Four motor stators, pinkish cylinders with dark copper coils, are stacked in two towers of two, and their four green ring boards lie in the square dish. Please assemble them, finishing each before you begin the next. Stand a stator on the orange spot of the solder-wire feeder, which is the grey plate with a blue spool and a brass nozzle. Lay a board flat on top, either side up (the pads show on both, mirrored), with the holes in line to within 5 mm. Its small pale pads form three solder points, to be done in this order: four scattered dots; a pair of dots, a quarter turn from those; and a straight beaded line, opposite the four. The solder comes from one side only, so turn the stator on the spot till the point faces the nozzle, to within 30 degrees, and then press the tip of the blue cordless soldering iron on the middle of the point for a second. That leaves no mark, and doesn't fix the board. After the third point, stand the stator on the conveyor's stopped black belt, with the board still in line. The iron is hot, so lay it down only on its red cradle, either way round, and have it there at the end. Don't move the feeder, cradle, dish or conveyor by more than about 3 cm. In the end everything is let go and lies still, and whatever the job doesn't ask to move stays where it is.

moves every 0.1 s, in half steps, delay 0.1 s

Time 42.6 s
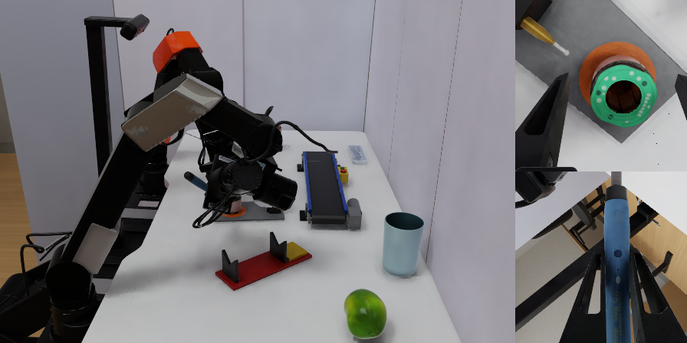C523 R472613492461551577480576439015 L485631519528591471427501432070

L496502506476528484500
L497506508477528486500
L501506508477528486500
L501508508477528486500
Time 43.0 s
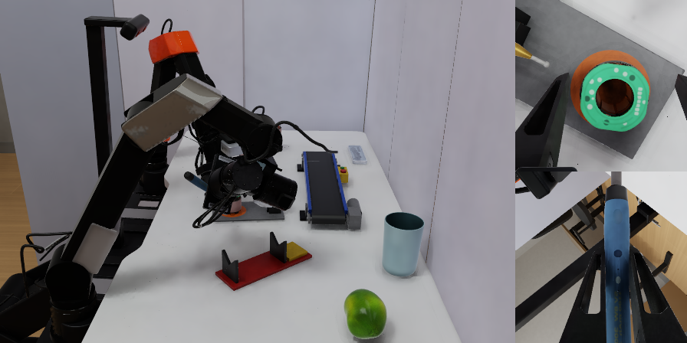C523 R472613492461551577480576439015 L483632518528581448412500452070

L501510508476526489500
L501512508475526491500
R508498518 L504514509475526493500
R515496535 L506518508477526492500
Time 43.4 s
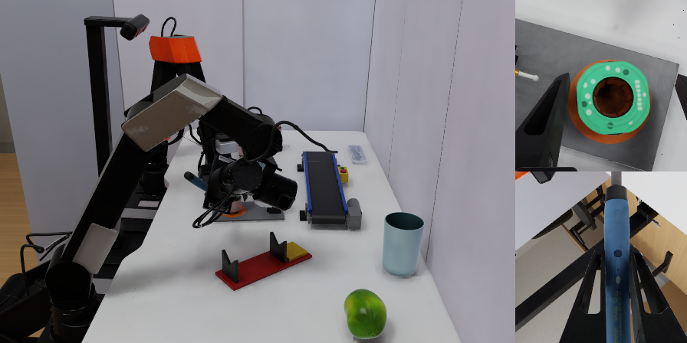C523 R473613492460551577479576439015 L482633517522569431405500470070

R519496550 L506518508482520494500
R519498550 L506520508489512500500
R518498547 L505516507492510501500
R514498538 L504512505494508501500
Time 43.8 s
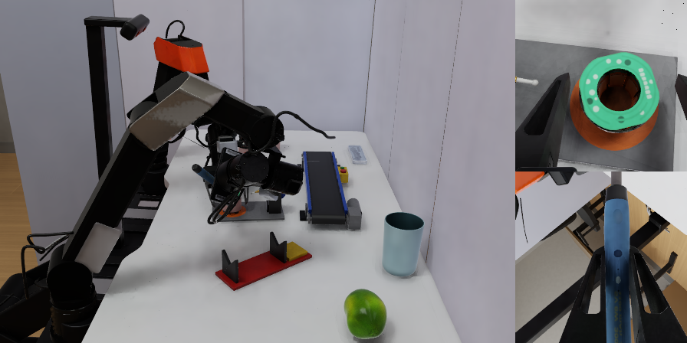C523 R476613500460551576478576438015 L482634518514559420401500483070

R508502529 L502510506498504501487
R506504524 L502508506500500500487
R504506520 L502504504500500500493
R503506516 L501504502
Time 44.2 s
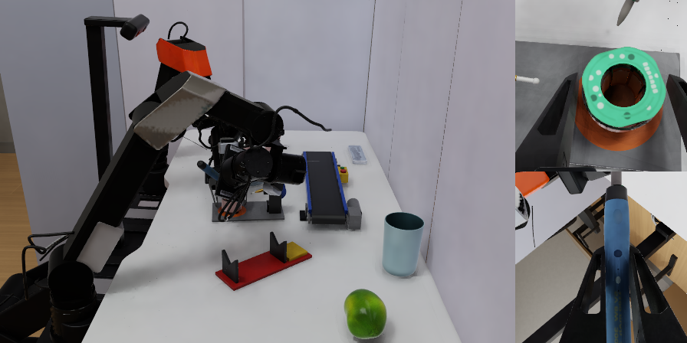C523 R477614506461551577479576439015 L483635518512557419401500486058

R501504517 L501504502
R501504517
R500504515
R500504511
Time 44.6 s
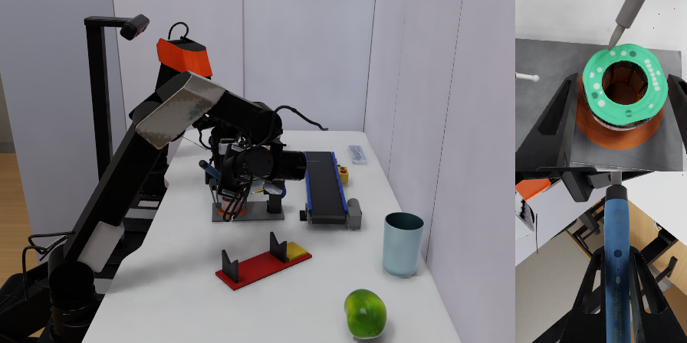C523 R478614509461551577480576439015 L483636518512558419401500486058

R500502504 L500500500500500500477
L500500500500500500477
L500500500500500500488
L500500500500500500492
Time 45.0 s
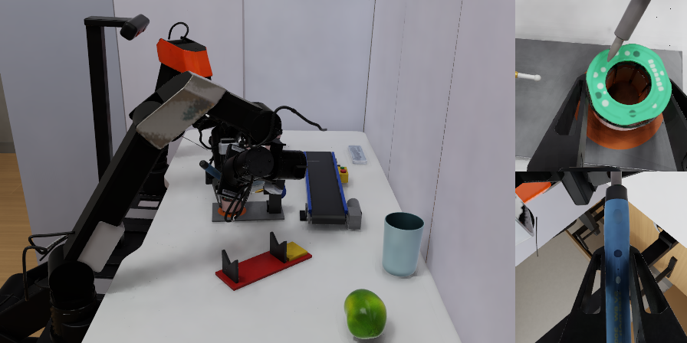C523 R478615509461551577480576439015 L483636518512557419401500486044

L500500500500500500492
L500500500500500500492
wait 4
R502506506
R503510507
R503514507
R502514506
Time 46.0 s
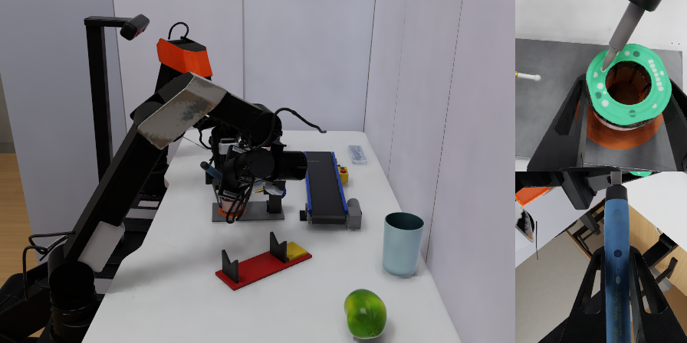C523 R478616510461551577480577439015 L483636518512557419401500486044

R502512504
R499510503
R498510501
R498508501
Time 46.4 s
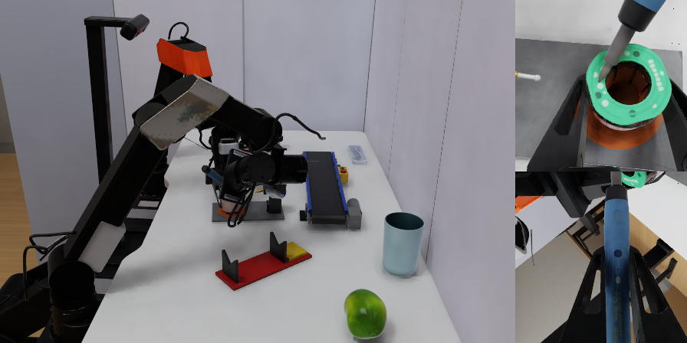C523 R479618511461550577480577439015 L483636518512557419401500486044

R500510500
R500508500
R500508500
R499508498
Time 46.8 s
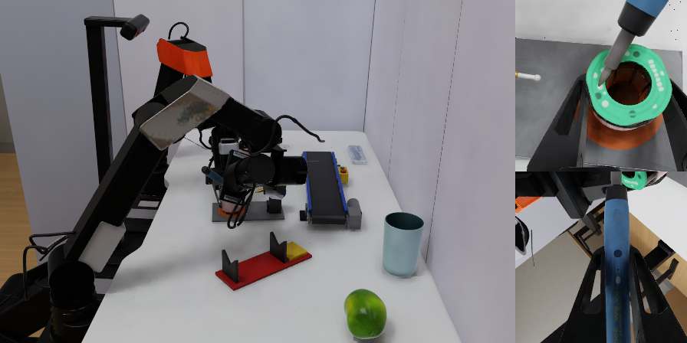C523 R479619511461550577480577440015 L483636518512557419401500486044

R499506498
R499506498
R499506498
R500506500
R500506500
R500506500
R500506500
R500506500
R500506500
R500504500
R500504500
R500504500
R500504500
R500504500
R500504500
R499504498
hold
R500504500
R504500500499500498490
R507496501500500496490
R510492502501500493490
R512488503503500492490
R512480503504500490490
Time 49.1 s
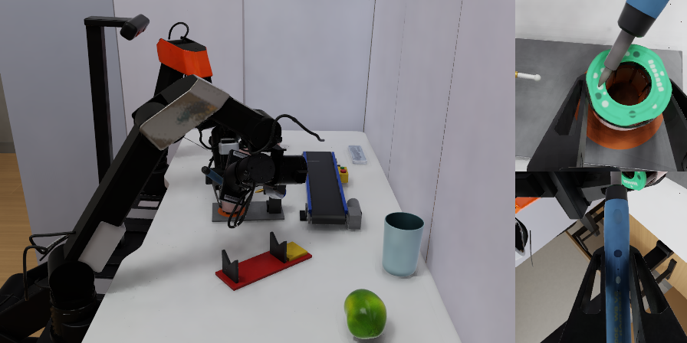C523 R479618512461551577481577439015 L483636518512557419401500486044

R512472502506502489490
R500462485507502491490 L500496500
R492452471505500491490 L500492500
R483454455506502493490 L500486500
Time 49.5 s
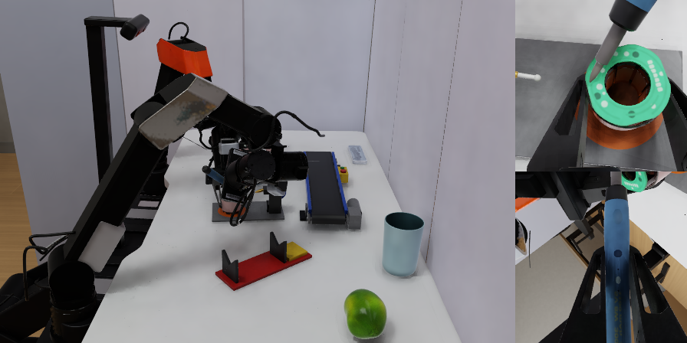C523 R478617509462553576484577438015 L483636518512557419401500486044

R480462448507502495490 L498486501
R485472465506504498490 L500480500
R496478486506504499490 L501472497
R500480500507502497490 L505466496497492497490
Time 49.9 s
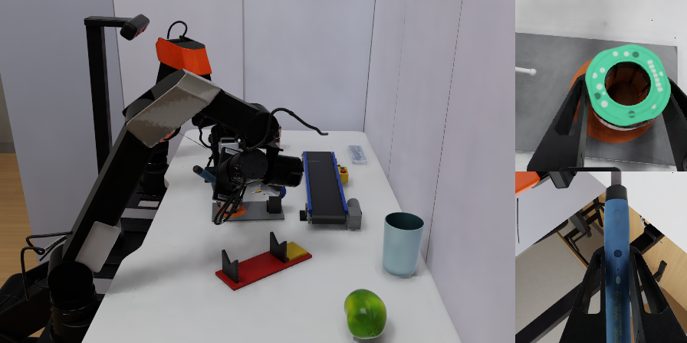C523 R476614502463553576484577438015 L482635519510560420401498486044

R501480502507502495490 L507462497496484495490
R501480502507502495490 L505468496496472495490
R501480502507502495490 L500474496497464497490
R501484502 L495480493495464498490
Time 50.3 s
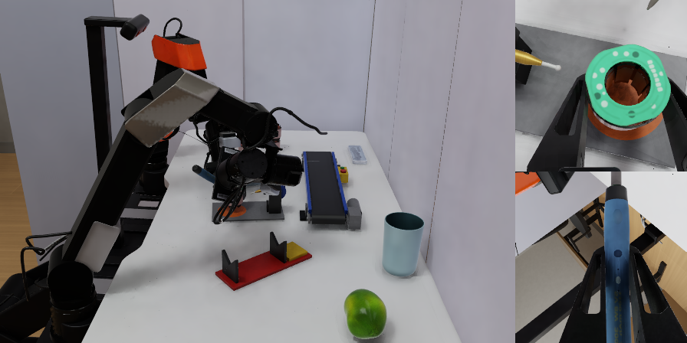C523 R476614502463553576485578439015 L485632520524560424405500470044

R501490502 L495484493495464498490
R502494499 L495486493496464495490
L495486493497464497490
L494486492495464498490
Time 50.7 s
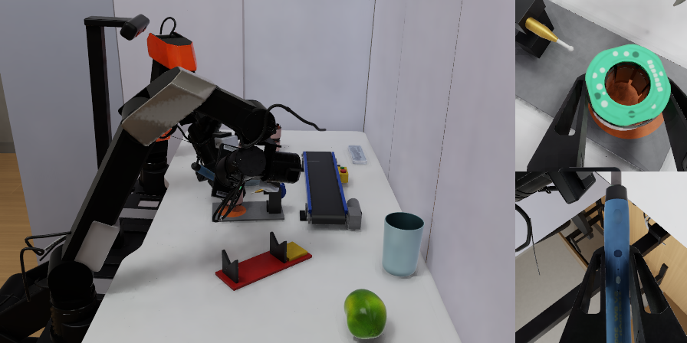C523 R476612502464552577485579440015 L485632521545560434417501444044

L497486493495462498490
L496486491495462498490
L495490489497464499490
L495492489497464499490
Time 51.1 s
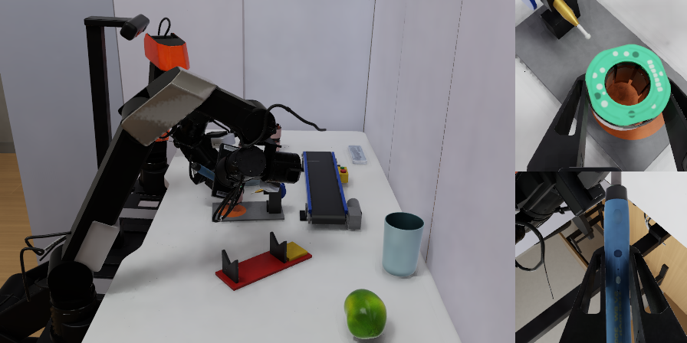C523 R476612502464552578485579440015 L486631522563560450437501422044

L498492490497462499490
L496494491497462499490
L498494490497462499490
L498496490499462498490
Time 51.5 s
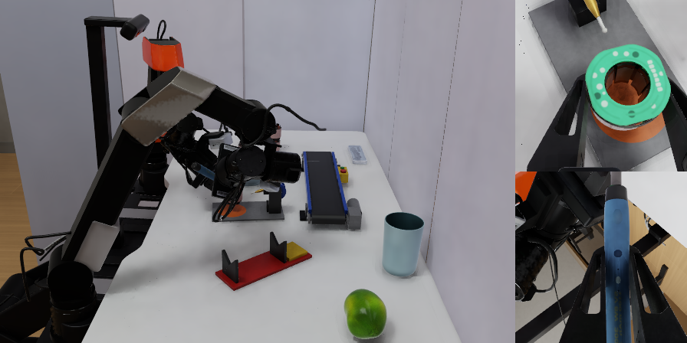C523 R476612502464552578485579440015 L486631522575559470462501408044

L499496492499462498490
R505502513499500507490 L498500490499474498490
R511502521496498510490 L498502490499486498490
R513504525497498512490 L499502494500490500490
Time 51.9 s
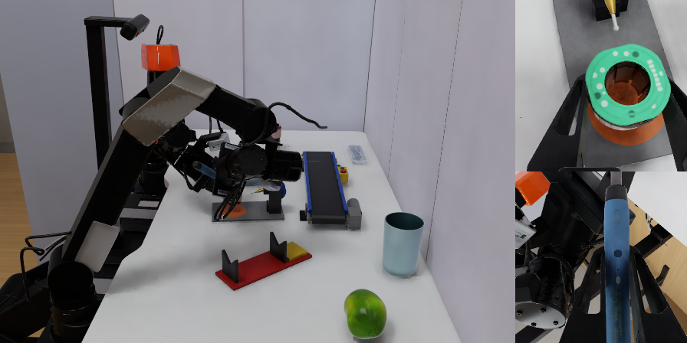C523 R477611503464552578484579440015 L486631522580559487483501401044

R509504522496498510490 L500498496499492498490
R505502513499500507490 L501494493
R503506512 L500498496
R503508512 L500500496
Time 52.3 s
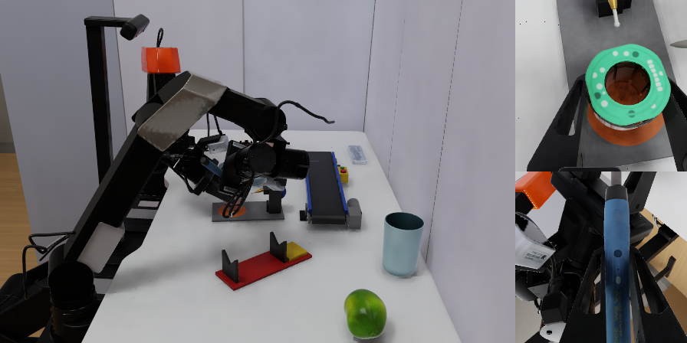C523 R479612507461551577480577439015 L486632522580559491487502401044

R502510514 L501502497
R502512514 L499504498
R502510510 L499502498
R501506506
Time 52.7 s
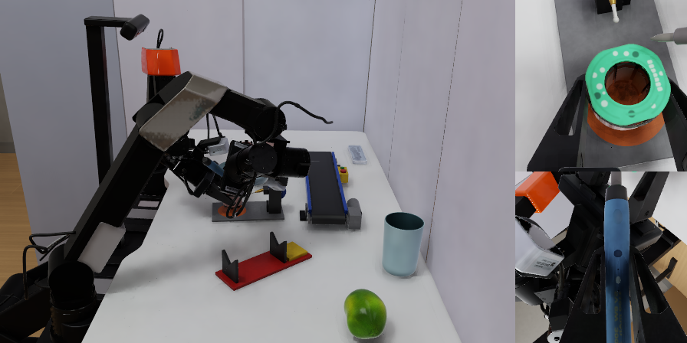C523 R480613509461551577480577439015 L486634522580559491487502401044

R499504503 L501496497
L501494497
L501494497
L501494497
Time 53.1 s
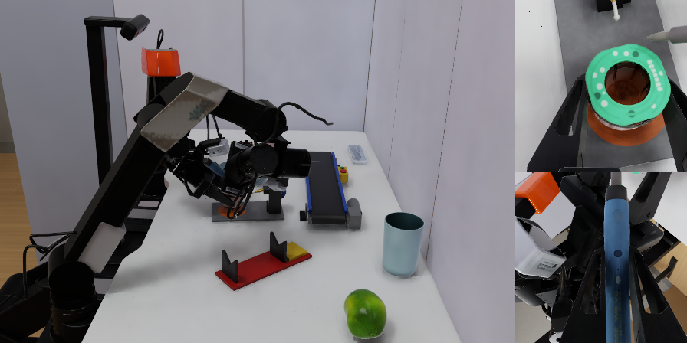C523 R480613509461551577480577439015 L486634522580559491487502401044

L501496497
L501496497
L499496498
hold
hold
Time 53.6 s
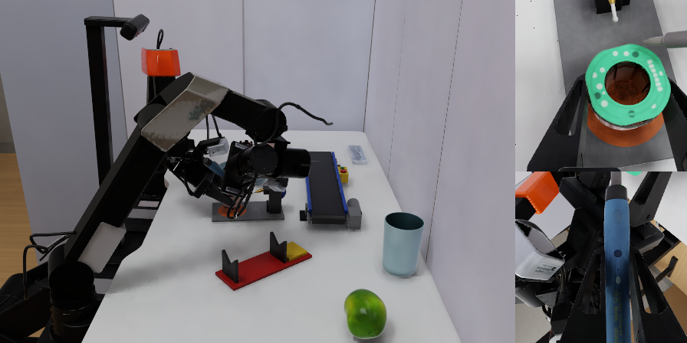C523 R480613509461550577480577439015 L486633522581558491488501401044

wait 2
R500508504 L500506500
R499516509 L500514500
R497514508 L501514502
R498512505 L501516502
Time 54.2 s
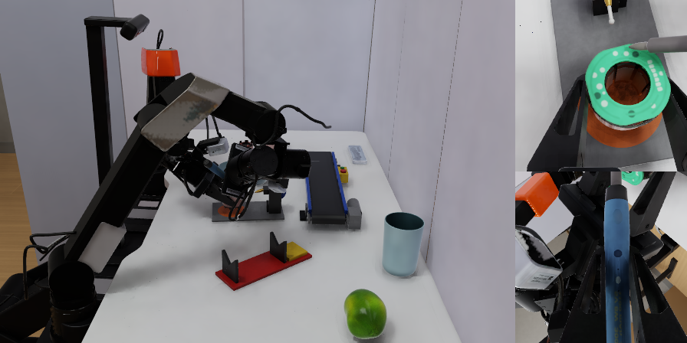C523 R480615511461551577480577439015 L486633521581558490488499401044

R498514505 L501514502
R498514505 L501516502
R497512503 L501512502
R498512501 L502510504
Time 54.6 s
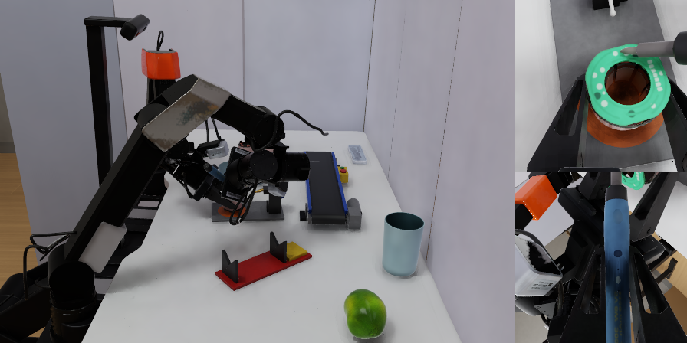C523 R480617512461551577480577439015 L486635521581558490488500401044

R499512498 L501506502
R499512498 L501506502
R499508498 L501504502
R499506498
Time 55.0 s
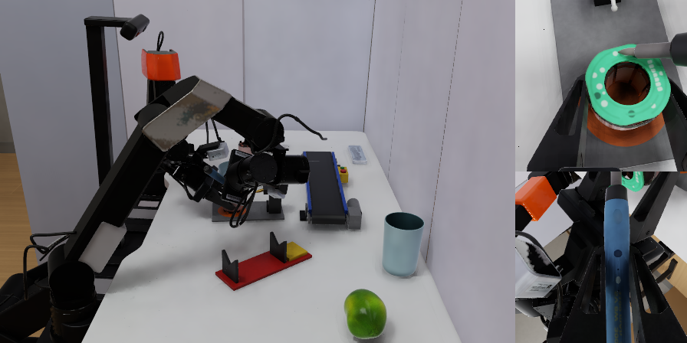C523 R480618512461550577480577440015 L486636522581558490488501401044

R499506498
R499506498
R499506498
R499504498
R499504498
R499504498
R499504498
R499504498
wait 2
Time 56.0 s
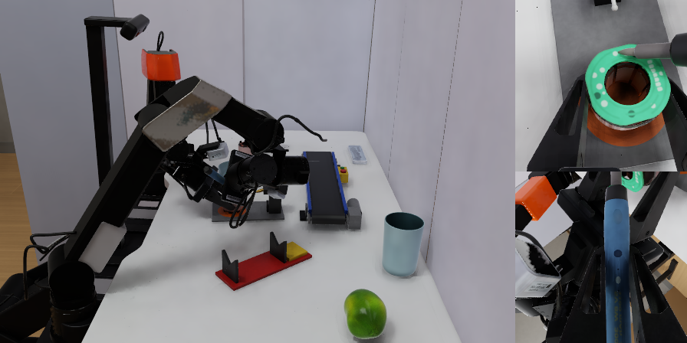C523 R480619512461550577480577440015 L486636522581558490488501401044

hold
R504500500499500498490
R508496503500500496490
R510490504501500493490
R512486503501500491490
R510478502504500490490
R508470503506502489490
R505472502508502492490 L500500500501500502527
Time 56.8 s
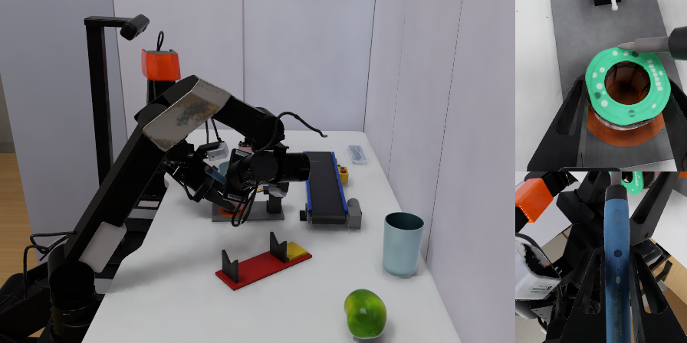C523 R480618512462552576482577439015 L486636522581558490488501401044

R503476503506500493490 L500500500500500500527
R503482503505500496490 L500500500500500500519
R503482503505500496490
R503484503505500496490
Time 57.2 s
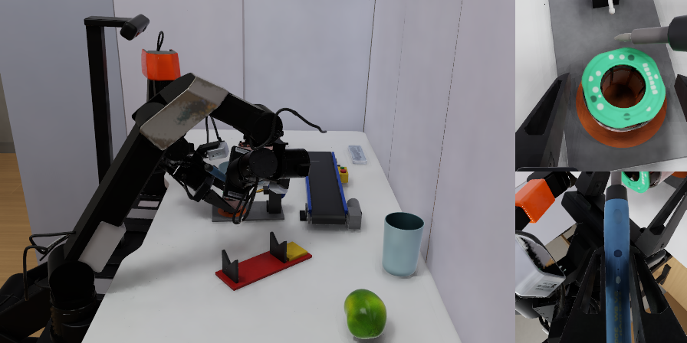C523 R481617512463552577483578439015 L486635521581558490488500401070

R503484503507500495490
R502488504
R501490502 L500502500500508500500
R500494500 L500500500500516500500
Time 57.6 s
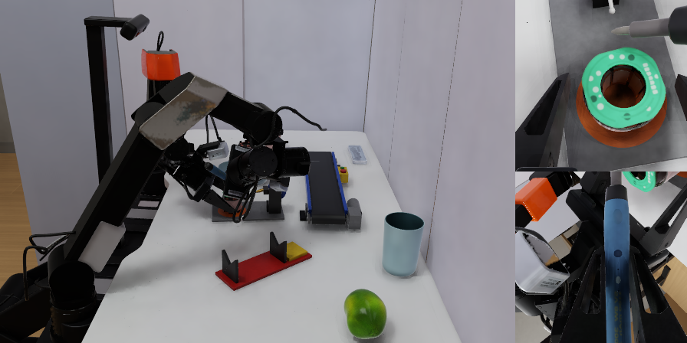C523 R481616512463551578485579440015 L486636521581558488485500401070

L498500501500526500500
L501496502498534501500
L502494506498538501500
L503492507496538500500
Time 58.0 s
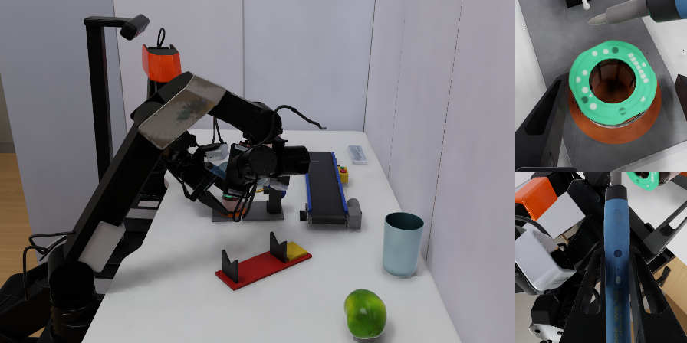C523 R481615512464551578485579441015 L485636519575559470462501408070

L505492507496536500500
L505494507497536499500
L505494507497536499500
L506496508497536499500
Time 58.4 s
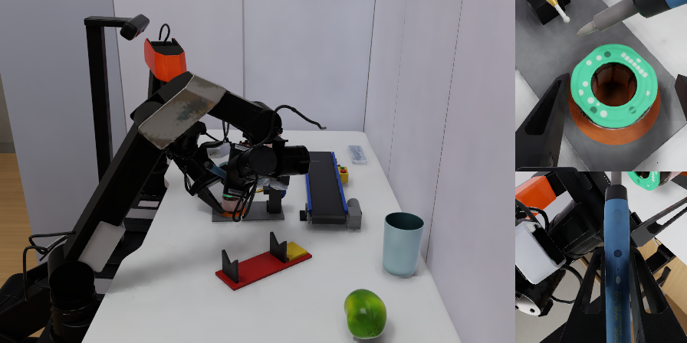C523 R481615512464551578485579441015 L484636519563558449437500423070

L506496508499536498500
L506496508500536500500
L505496507498536501500
L508496508497536499500
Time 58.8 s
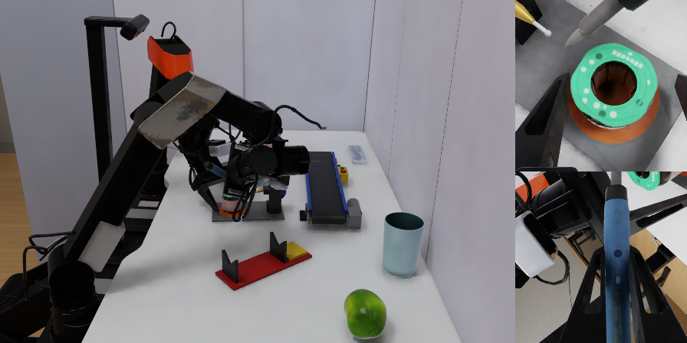C523 R481615512464551578485579441015 L483636519548558434419500441070

L508498508499536498500
L509500507500534500500
L509500505500534500500
L510498504500536500500
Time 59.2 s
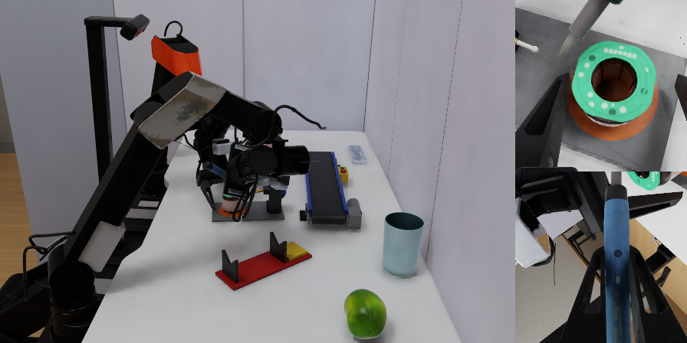C523 R481615512464551578485579441015 L482636519527558423406500466070

L509500505500528500500
L510502504500518500500
L508502503501508502487
L505502502501502502487
